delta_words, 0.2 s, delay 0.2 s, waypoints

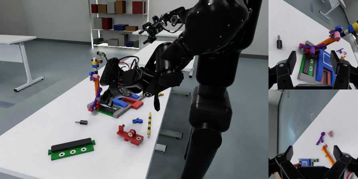R 48 217 1373, -81 52 -27, 37 81 45, 87. L -121 299 685, -60 40 69, 30 -68 66, 66. Camera 470, 0 40 92, 100 0 0

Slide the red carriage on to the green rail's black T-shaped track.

R right 0 tipaway 0 L right 41 down 30 near 28 tipnear 6 cw 1 tipleft 1 close 1
